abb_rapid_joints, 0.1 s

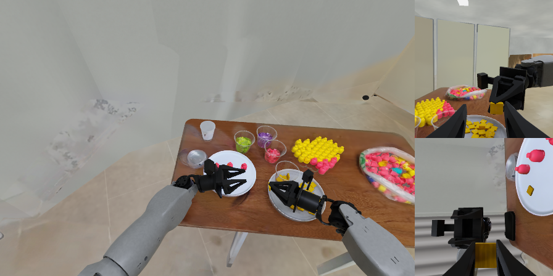R joints 13 -39 11 104 -112 -36 4, 490 -176 183, 57 80 -18, -5 -19 -98, 20. L joints 18 20 -41 -73 48 -22 68, 512 -71 215, -2 -93 36, -100 4 3, 38. Torso joints -205. Base. Camera 157 58 819, 66 -2 -75, -2 -100 0
T_ROB_R: MoveAbsJ [13.3,-38.7,11.4,103.9,-112.2,-36.3,3.7], vmax, fine, tool0;
T_ROB_R: g_MoveTo 20.2;
T_ROB_L: MoveAbsJ [17.6,20.4,-40.8,-73.2,48.0,-21.5,68.0], vmax, fine, tool0;
T_ROB_L: g_MoveTo 38.3;
Set_torso [-205.0];
Set_base [0.0,0.0,0.0];

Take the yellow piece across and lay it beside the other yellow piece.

T_ROB_R: MoveAbsJ [12.1,-37.3,11.6,102.3,-112.9,-36.5,7.3], vmax, fine, tool0;
T_ROB_R: g_MoveTo 16.3;
T_ROB_L: MoveAbsJ [19.0,16.9,-40.8,-68.2,51.1,-24.6,74.0], vmax, fine, tool0;
T_ROB_L: g_MoveTo 39.7;
Set_base [-0.1,-0.3,0.0];
